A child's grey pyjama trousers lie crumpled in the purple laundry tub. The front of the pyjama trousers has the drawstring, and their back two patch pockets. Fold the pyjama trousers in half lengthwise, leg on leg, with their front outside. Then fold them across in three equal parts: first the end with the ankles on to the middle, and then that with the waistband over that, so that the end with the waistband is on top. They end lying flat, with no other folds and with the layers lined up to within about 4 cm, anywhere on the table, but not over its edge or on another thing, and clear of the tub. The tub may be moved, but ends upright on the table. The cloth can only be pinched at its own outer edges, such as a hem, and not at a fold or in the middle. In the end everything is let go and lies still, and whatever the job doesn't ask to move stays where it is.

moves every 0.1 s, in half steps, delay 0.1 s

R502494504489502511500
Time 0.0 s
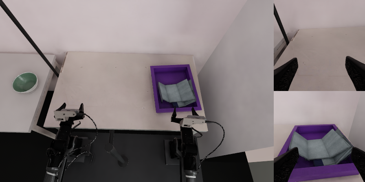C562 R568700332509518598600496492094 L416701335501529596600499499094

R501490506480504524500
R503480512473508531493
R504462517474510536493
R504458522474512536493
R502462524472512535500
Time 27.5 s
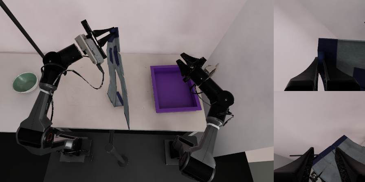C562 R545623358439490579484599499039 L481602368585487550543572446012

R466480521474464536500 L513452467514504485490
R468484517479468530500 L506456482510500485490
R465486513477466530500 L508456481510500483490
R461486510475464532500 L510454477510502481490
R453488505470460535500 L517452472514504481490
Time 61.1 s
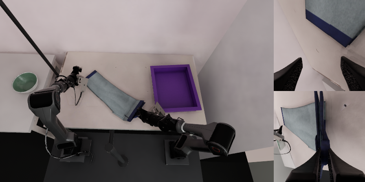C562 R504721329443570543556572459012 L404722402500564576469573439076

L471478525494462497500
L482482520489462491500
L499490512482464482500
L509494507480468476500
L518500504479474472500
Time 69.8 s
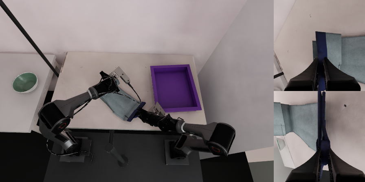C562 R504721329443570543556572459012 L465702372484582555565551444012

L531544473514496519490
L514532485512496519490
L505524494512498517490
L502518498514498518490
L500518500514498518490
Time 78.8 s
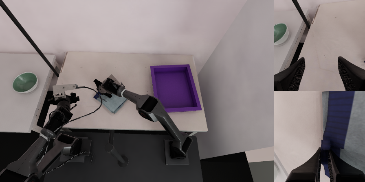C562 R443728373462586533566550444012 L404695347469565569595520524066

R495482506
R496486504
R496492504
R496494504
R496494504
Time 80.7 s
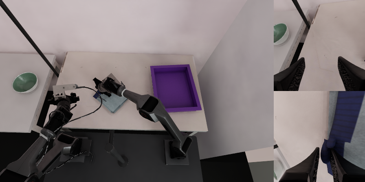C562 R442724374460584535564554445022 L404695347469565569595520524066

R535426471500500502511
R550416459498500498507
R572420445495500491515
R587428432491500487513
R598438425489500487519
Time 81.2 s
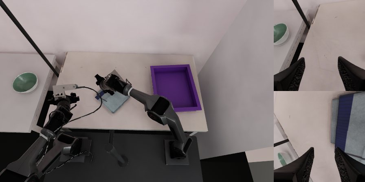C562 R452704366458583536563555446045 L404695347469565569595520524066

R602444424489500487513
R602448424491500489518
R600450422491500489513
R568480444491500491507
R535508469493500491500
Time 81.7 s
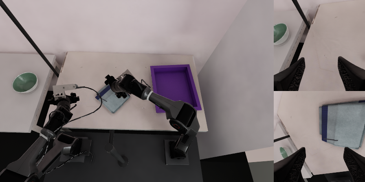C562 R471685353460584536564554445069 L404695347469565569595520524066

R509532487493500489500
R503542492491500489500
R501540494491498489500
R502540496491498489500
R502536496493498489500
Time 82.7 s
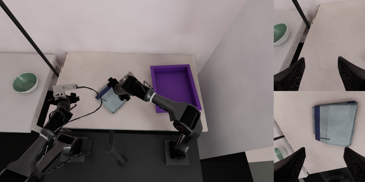C562 R473689351463587533566549444069 L404695347469565569595520524066

hold
hold
hold
hold
hold
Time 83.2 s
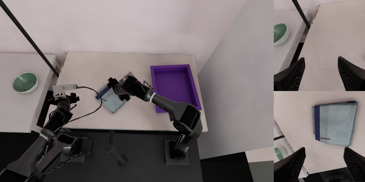C562 R473689351463587533566549444069 L404695347469565569595520524066

hold
hold
hold
hold
hold
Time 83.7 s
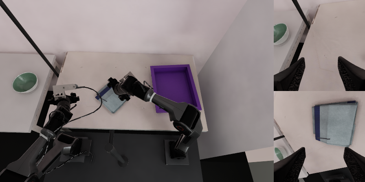C562 R473689351463587533566549443069 L404695347469565569595520524066

done
